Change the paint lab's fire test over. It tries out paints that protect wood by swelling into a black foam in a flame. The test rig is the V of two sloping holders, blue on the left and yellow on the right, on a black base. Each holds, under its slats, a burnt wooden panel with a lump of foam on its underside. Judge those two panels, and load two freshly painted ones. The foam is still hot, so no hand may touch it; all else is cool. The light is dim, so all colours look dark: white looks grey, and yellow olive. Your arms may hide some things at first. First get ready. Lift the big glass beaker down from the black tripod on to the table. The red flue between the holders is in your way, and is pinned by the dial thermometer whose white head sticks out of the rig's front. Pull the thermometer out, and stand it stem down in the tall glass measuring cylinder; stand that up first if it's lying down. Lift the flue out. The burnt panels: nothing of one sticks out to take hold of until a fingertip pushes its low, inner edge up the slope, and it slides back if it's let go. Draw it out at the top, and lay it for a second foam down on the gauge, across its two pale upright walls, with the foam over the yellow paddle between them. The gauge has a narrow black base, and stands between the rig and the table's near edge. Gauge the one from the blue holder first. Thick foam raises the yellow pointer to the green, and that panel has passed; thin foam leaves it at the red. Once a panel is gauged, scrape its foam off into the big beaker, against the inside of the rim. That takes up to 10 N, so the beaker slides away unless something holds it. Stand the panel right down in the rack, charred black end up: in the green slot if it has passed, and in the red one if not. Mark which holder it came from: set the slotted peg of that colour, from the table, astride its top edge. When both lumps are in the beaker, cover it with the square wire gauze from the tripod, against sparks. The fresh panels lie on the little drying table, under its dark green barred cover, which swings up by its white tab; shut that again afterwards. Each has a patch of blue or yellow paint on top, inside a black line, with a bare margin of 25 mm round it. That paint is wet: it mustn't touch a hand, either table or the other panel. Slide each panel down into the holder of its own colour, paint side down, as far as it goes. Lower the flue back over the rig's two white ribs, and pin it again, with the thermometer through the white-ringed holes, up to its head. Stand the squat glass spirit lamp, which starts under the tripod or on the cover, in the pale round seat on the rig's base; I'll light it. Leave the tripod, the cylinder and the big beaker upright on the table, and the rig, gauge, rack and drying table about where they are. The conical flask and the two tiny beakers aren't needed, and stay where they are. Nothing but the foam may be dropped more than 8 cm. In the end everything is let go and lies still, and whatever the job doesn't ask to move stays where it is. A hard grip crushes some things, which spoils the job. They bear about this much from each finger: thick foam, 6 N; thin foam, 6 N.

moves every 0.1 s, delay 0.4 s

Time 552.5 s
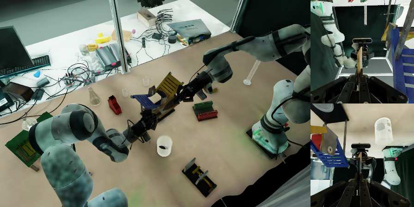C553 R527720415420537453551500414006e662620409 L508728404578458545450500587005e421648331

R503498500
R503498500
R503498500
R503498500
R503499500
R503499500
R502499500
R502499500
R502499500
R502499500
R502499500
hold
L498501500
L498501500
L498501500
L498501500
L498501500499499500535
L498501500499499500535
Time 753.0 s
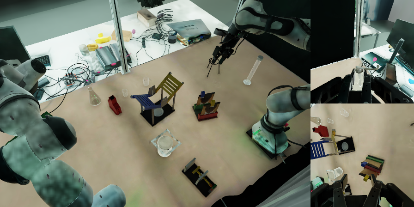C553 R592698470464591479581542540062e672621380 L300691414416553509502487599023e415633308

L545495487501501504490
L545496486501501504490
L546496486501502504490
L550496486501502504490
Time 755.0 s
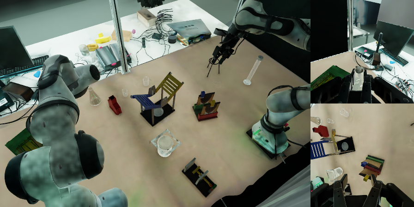C553 R592698470464591479581542540062e672621380 L360686416414546520516488598023e440621291

L537496488503501503490
L538496488502501503490
L540496488502501502490
L545497488503502502490
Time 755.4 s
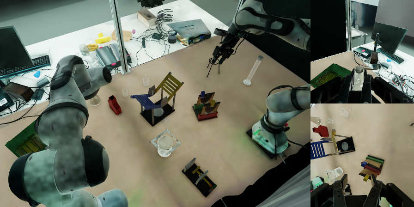C553 R592698470464591479581542540062e672621380 L373686416413544523519488597023e444620288

L537498489503501502490
L538497488503501503490
L539497488502501503490
L544497489502502503490
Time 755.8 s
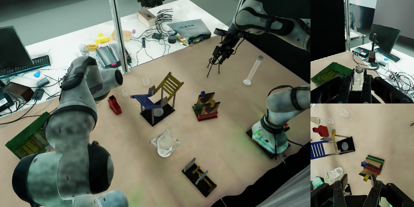C553 R592698470464591479581542540062e672621380 L385685416412541525522488597023e447620286

L535498490503501502490
L536497490503501502490
L537497490503501502490
L542497490503502502490
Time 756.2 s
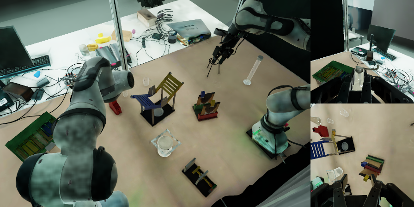C553 R592698470464591479581542540062e672621380 L397684416412539527525489596023e450619284

L535497491503501502490
L536496491503501502490
L537496492503501502490
L542496493503502503490
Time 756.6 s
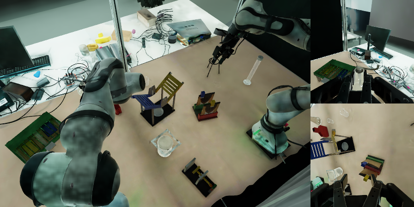C553 R592698470464591479581542540062e672621380 L409684415412537530528489595023e452619283

L534496495503501502490
L536496496503501502490
L538497498503501501490
L543498500502501501490
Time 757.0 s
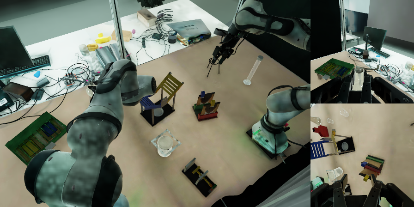C553 R592698470464591479581542540062e672621380 L421683414412535532530489595023e453620282

L536499502
L537500503502501501490
L539501504503501501490
L544501504503501501490
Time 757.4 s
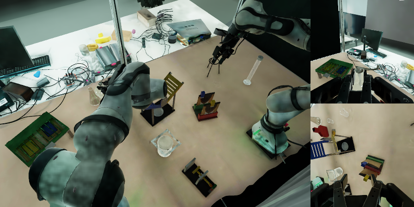C553 R592698470464591479581542540062e672621380 L432681412412532535533489594023e455620282

L536500504
L538499505503501501490
L539498506503502501490
L544498506503502502490
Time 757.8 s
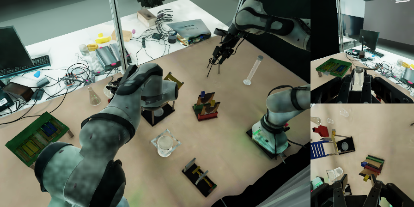C553 R592698470464591479581542540062e672621380 L444681412412530537536490593023e456620285

L536498507503502502490
L538497508503502502490
L540497508503502502490
L545496509504502503490
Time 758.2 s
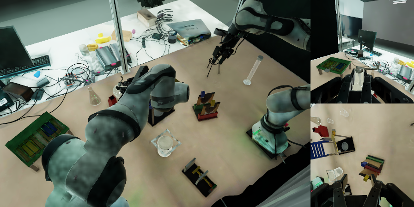C553 R592698470464591479581542540062e672621380 L456681411413530539537490592023e456621289

L538497508504502502490
L540498509504502502490
L541498509504502502490
L546497509504502503490
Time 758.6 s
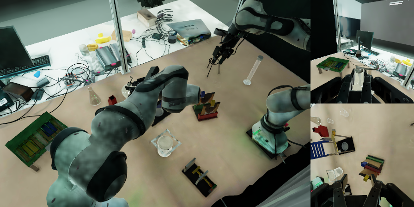C553 R592698470464591479581542540062e672621380 L468680411413528541540491591023e457623295

L539498508504502502490
L542499508503502502490
L543499508504502502490
L548497508504502502490
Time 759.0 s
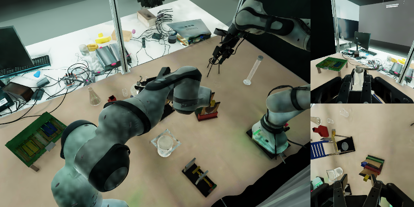C553 R592698470464591479581542540062e672621380 L479679411413526543542492590023e460625302

L540498508503502502490
L542498508503502502490
L544497508503502502490
L549495508503503503490
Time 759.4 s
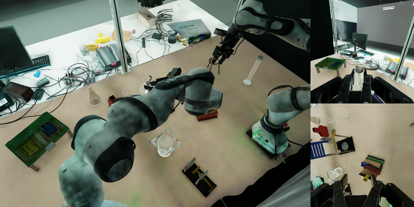C553 R592698470464591479581542540062e672621380 L491679411414524545545492589023e463629308

L541496507502502503490
L542498507502502503490
L544498508502502503490
L548498509503502504490
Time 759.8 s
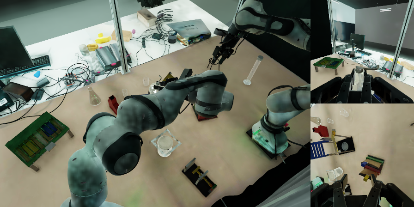C553 R592698470464591479581542540062e672621380 L503678411415522548547491588023e469634314

L551504509502503503490
L552511509502503503490
L540511508502502502490
L533520510501502502490
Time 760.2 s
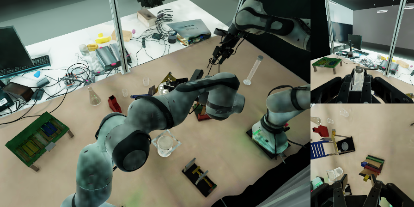C553 R592698470464591479581542540062e672621380 L515678411416521550550492586023e476640318

L529527512
L521521512501502501490
L517526513
L512531514501503500490
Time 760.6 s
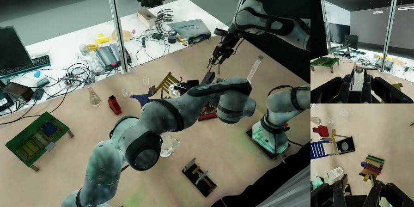C553 R592698470464591479581542540062e672621380 L527682412418520553553494584023e484647320

L511532515502504499490
L508538516502504498490
L505542516502504498490
L502545516501504497490
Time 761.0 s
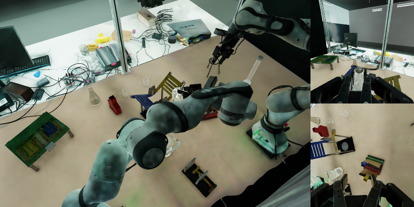C553 R592698470464591479581542540062e672621380 L531691413418521553554497584023e489653323

L502536513502504497490
L500537512501504497490
L500539511501504497490
L499543511501505497490
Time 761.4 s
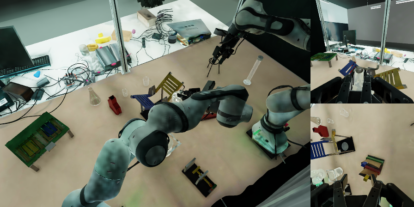C553 R592698470464591479581542540062e672621380 L532702416419523554555499584023e490657326

L499535509502505498490
L499538509502505498490
L499540510501505497490
L499544511501505497490
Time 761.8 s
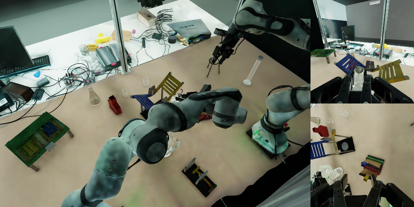C553 R592698470464591479581542540062e672621380 L531714420420526554556500583023e489661329

L499536509501504497490
L498538509501504497490
L498540509501504497490
L498545510501504497490
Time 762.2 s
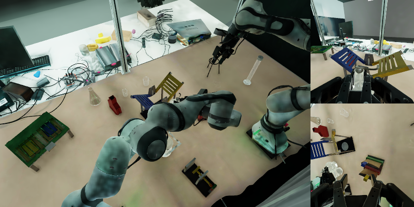C553 R591698470464591479581542540062e672621380 L530726422422529555558501582023e488663331

L499537509501504497490
L498538510501504498490
L497539512501504498490
L497541513502505497490
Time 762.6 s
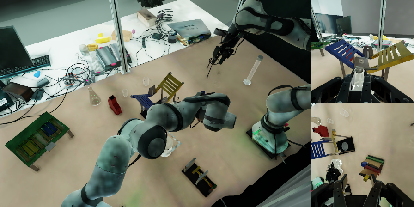C553 R591698470464591479581542540062e672621380 L528737424423532555559502581023e488667334

L498534512502504498490
L496529513503504498490
L496523514504504499490
L496519515504504499490
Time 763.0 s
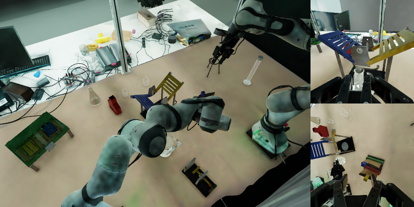C553 R591698470464591479581542540062e672621380 L526749426424535555560503580023e487671336

L497516515505504500490
L498514514505504500490
L500512512505504499490
L502510511504504499490
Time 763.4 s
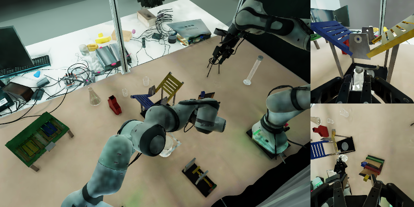C553 R592698470464591479581542540062e672621380 L523758428424537554560504580023e487674338

L503509511504504499490
L502508511504504499490
L502509512504504499490
L503507511504504500490
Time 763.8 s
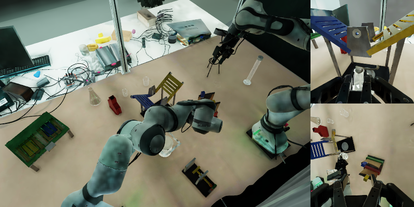C553 R592698470464591479581542540062e672621380 L520762430424536555560504580023e486676339

L504505509504504500490
L506503508505504499490
L507502508505504499490
L507501508504504499490
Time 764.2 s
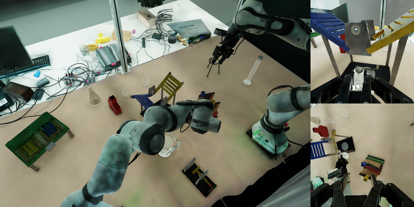C553 R592698470464591479581542540062e672621380 L519764431425536555560504580023e485677340

L507501507504504499490
L506501505504503500490
L504501503503502500490
L503500500
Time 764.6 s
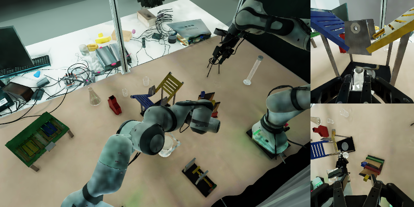C553 R592698470464591479581542540062e672621380 L519765432425536555560503580023e485678340

hold
hold
hold
L498499501
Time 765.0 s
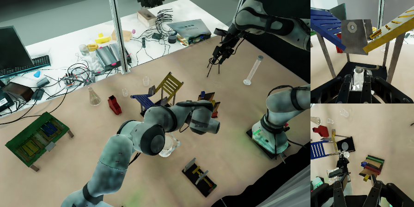C553 R592699470464591479581542540062e672621380 L520765434427535558562500578023e486678340

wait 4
L496501504
L491504508
L485504513
L480504517
L476503519
L475502520
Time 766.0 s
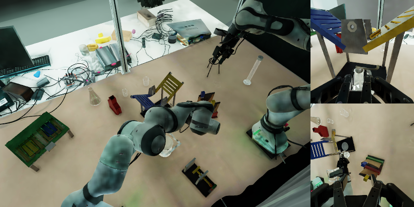C553 R592699470464591479581542540062e672621380 L520766434427534559563500578023e486678340

L474500520
L476499518
L483498512
L486497510498502501490
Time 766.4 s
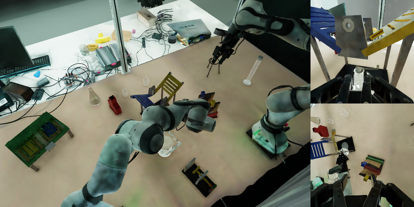C553 R592699470464591479581542540062e672621380 L514767439426534558562499579023e484678341

L489496507498503502490
L490496507498503502490
L490496505498502502490
L491496504
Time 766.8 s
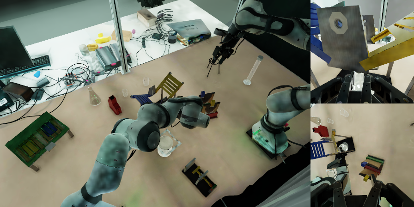C553 R591698470463591479581542540062e672621380 L507768445426535558561498579023e480678343

L494496502
L496496500
L498496499
L499497499
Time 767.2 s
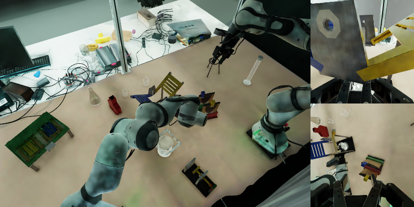C553 R591698470463591479581542540062e672621380 L504768447426534558562499579023e479678344

L499497498
L499497498
L499499499
L498502499
L498506500499501499490
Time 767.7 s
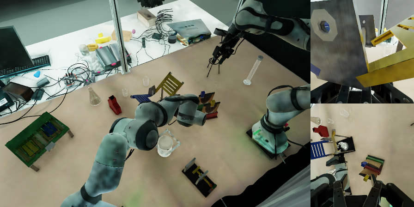C553 R591698470463591479581542540062e672621380 L503768448426534558562499579023e478678344

L498508500
L499507500
L499504500
L500502500
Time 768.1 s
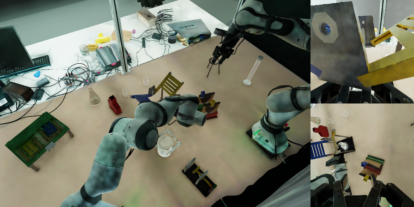C553 R591698470463591479581542540062e672621380 L503768448427534559563500578023e478677344

hold
hold
hold
hold
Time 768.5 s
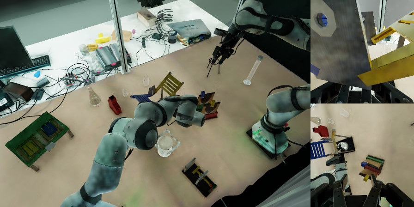C553 R591698470463591479581542540062e672621380 L503769448427535559563501578023e478677344

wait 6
L500502500500500500521
L500502500500500500521
L500501500500500500521
L500502499500499500512
L500502499
L500502499
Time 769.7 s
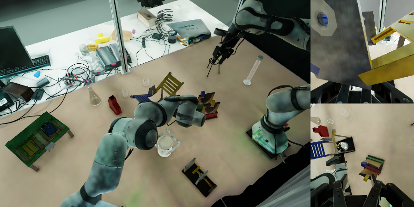C553 R591698470463591479581542540062e672621380 L503769448427535559563500577028e478677344

L500502499
L500502499
L500502499
L500502499
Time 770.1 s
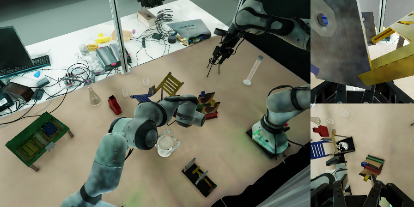C553 R591698470463591479581542540062e672621380 L503769448427535559563500577044e478677344

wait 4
L512496491
L523493482
L534490473
L540488468
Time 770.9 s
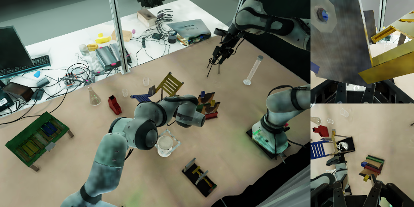C553 R591698470463591479581542540062e672621380 L503770448427535559563500577044e478677344

L541487467
L539487468
L536485469500499500526
L534483470499499500526
L522487479499499500523
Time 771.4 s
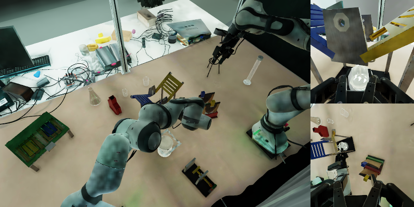C553 R591698470463591479581542540062e672621380 L512768441427535559563500577044e482677341

L516470478497497503513
L512452474494495506500
L513436469492494508500
L516424466490495509500
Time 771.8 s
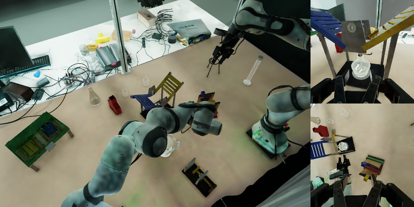C553 R591698470463591479581542540062e672621380 L524764431428535559564500577062e488677338

L518420464490495509500
L517421463489495509500
L516423463489495510500
L515426463489495510500
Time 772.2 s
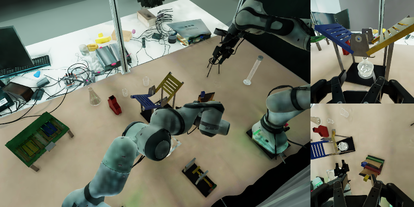C553 R591698470463591479581542540062e672621380 L528754424423533554559506580070e492674334

L515428464489495510500
L515429464489495509500
L510432467489495508500
L504434469489495507500
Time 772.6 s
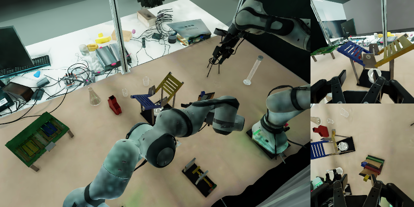C553 R591698470463591479581542540062e672621380 L534731413417530547553518583070e496668327

L492441474488495505500
L481447477488495504500
L468457483488496502500
L459464487489498500500
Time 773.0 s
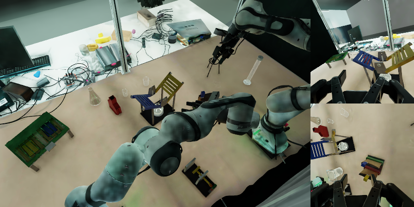C553 R591698470463591479581542540062e672621380 L538711401412526540547530583070e501666321

L460473492491499500500
L453479494492501500500
L450484495492502500500
L447487495492504499500
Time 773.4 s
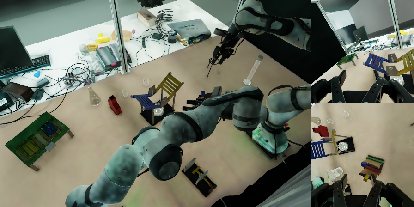C553 R591698470463591479581542540062e672621380 L535697394409528532541540582070e500661318

L458490497495504499500
L456490496495505498500
L453491495495505498500
L448491494494504498500
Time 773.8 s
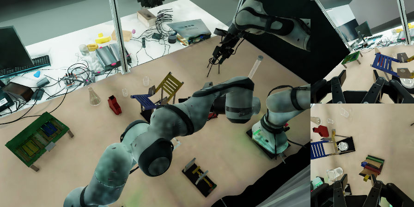C553 R591698470463591479581542540062e672621380 L524693393409532526539546580070e492651318

L454491495495504499500
L452491495495504498500
L451492494494504498500
L447493493493504497500
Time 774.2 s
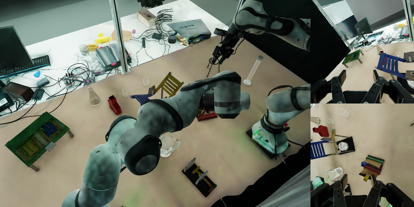C553 R591698470463591479581542540062e672621380 L512691392410536524540549578070e481642316

L455493493495504498500
L453492493495504498500
L452493492494504498500
L447493491493504497500
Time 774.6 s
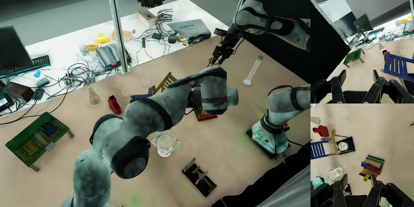C553 R591698470463591479581542540062e672621380 L500690392411541521541551575070e473634311

L455494492495503498500
L452494492495503497500
L451494492494503497500
L446495491493503497500
